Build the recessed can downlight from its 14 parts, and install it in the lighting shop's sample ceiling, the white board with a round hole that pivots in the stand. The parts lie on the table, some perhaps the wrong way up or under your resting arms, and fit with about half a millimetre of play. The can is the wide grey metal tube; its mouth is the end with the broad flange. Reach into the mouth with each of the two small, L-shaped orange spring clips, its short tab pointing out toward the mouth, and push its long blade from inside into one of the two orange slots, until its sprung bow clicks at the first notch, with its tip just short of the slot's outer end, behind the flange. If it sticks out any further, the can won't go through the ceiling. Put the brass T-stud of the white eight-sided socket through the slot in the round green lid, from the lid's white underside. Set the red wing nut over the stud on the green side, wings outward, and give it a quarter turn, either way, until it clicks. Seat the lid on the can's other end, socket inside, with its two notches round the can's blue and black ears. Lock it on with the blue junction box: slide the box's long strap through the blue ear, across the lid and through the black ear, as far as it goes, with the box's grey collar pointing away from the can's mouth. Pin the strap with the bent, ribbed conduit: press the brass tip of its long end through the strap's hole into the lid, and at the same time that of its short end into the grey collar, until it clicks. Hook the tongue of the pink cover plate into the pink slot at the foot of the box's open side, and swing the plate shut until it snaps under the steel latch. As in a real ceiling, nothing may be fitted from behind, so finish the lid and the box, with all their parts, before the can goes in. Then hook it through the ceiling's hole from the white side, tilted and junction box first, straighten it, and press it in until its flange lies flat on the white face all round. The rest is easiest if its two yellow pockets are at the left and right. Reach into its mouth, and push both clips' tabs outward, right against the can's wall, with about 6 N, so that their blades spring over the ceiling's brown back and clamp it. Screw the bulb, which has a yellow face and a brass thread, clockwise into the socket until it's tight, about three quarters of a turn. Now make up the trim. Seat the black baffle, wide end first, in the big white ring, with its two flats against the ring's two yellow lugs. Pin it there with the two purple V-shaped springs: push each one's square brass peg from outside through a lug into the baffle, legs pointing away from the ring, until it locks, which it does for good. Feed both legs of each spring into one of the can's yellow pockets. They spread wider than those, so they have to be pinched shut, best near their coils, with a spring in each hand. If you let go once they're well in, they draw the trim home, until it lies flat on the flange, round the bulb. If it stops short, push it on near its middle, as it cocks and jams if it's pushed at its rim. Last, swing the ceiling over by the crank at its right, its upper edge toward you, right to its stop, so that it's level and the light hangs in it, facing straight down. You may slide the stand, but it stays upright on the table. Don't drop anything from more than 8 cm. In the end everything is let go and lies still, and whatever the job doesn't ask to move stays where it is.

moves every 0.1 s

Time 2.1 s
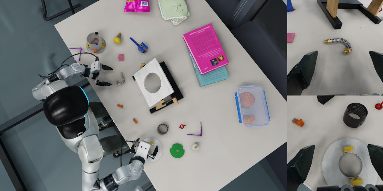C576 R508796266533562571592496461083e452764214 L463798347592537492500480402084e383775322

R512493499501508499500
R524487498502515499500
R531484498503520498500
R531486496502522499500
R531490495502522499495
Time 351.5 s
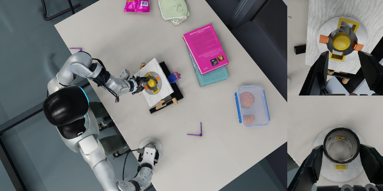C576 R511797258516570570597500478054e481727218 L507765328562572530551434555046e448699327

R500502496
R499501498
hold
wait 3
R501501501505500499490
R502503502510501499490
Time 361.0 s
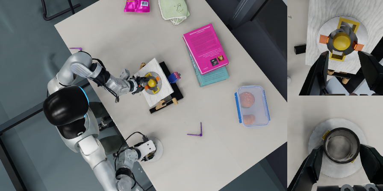C576 R512800257559578521543492410054e482728218 L507765328562572530551434555046e448699327

R502502500
R502500501
R503500502
R502500501502500498490
R502501501505500498490
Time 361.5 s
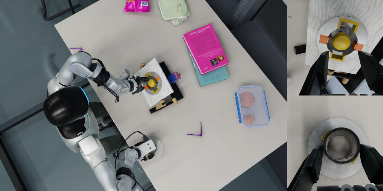C576 R512801257559578522543493410054e482729218 L507765328562572530551434555046e448699327

R502501500506500498490
R502501500507500498490
R501501500506501498490
R501502500505501498490
R501502500503500499490
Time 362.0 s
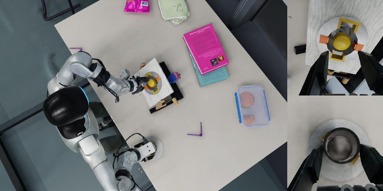C576 R513802258561574528542499409054e481730217 L507765328562572530551434555046e448699327

R501502499503500499490
R501502499
R501501499
hold
hold
hold
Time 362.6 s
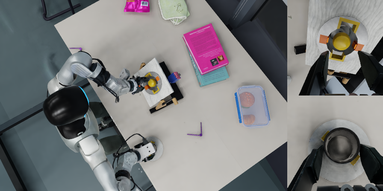C576 R513802258562573530542501409054e481731217 L507765328562572530551434555046e448699327

hold
R500501499
R500502499
R500502499500500500514
hold
R499500500500500500496
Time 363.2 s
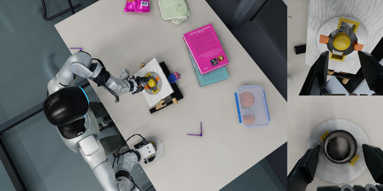C576 R513802257562573529542501409064e481731217 L507765328562572530551434555046e448699327

R499500501500500500490
R499500501500500500495
hold
hold
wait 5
R494491497500500500506 L494495504
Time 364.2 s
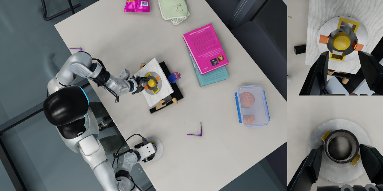C576 R513802257562573529542501409058e481730218 L507765328562572530550434555046e448699327

R488482494500500501506 L489490508
R492470497500497501500 L484487510
R499464503500494501500 L483488512
R510466505499489503500 L489493508492490496500
R518470507498485504500 L495498504482479492500
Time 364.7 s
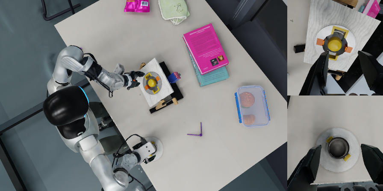C576 R514787259558573536554498416062e479713225 L501759332563572530544435563046e441696331

R515484500497482505500 L498502500474471489500
R503502485493482509500 L500501500472468487500e498509519
R492518471489483510500 L500501499472468487500e498511520
R495513476491481506500 L500500496472469487500
R493514477493480504500 L500499494473470486500
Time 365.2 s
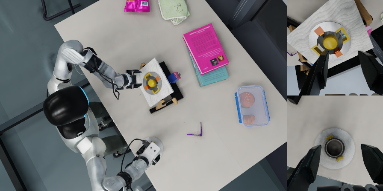C576 R514787256538580546578499437062e473711222 L501760333562572531494465593046e440700339

R494512479494479503500 L501499495472469486500
R494512479495478502500 L501499495472469486500
R494512479495478502500 L501498496472469486500
R493513478495478502500 L501498496472469486500
R493513478494479501500 L501497496472469485500
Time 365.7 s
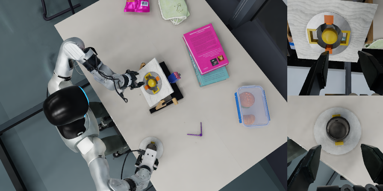C576 R509793248517585551594501467062e476715221 L501760333561573531446509584046e440705344

R497508484496487500500 L501497496472469485500e508516510
R501502490498495499500 L501496496472469485500e510518509
R503499494 L501494496472469485500
R503499496 L502492495473469484500
R503499496 L502493495473469484500
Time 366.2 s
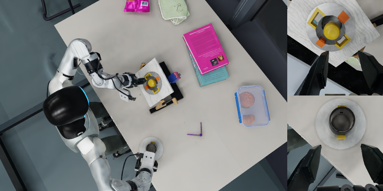C576 R508795246512586550597501476062e477717220 L501761333559574531420548536046e444713348

R503499496 L502493496473469484500
R503499497 L500502487476482492500
R502499498 L498511478478496499500
L496515470479505503500
L496516466479507503500
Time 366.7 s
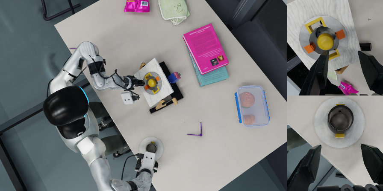C576 R509794245513586550597500475062e477717220 L499769327554582516416555500046e449724351

L495513465479507502500
L495511465478506502500
L494507466478505501500
L495504467478505500500
L495500468477503500500
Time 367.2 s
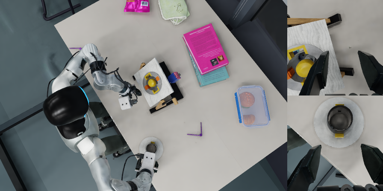C576 R509794245513586550597500475062e477717220 L495777316548587490412546488046e448736353

L495498469477502499500
L495494471477501498500
L496492474478500498500
L499490481485500497500
L500489484486499497500
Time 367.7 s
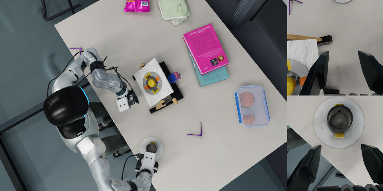C576 R509794245513586550597500475062e477717220 L492779306545582463411536473046e446748354

L499490485486498497500e495511500
L498491486486498498500e494511501
L498490487486498498500
L499490488485497498500
L499489488485496497500
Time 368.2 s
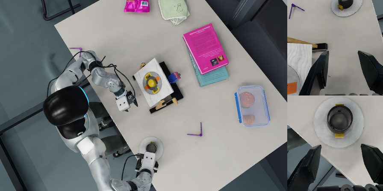C576 R509794245513586550597500475062e477717220 L491778301546573450413527460046e443755353

L500487489483495497500
L499486491481493497500
L501487494487495497500
L501488496494498496500e497501501
L501491498499500496500e499495503
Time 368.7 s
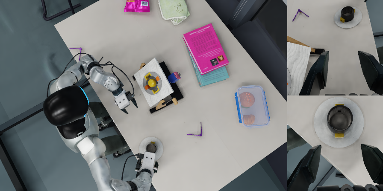C576 R509794245513586550597500475062e477717220 L491776299551563442417520448046e440762352

L500494497499501497500
L499495496
L500495497
L500495498
L500496499
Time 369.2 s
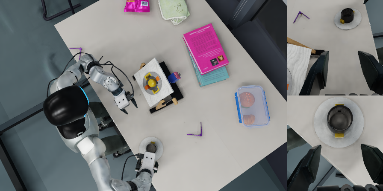C576 R509794245513586550597500475062e477717220 L491775299551562441416520449046e439761352

L500497499
hold
hold
L500498500493496501500
L500496500486492501500
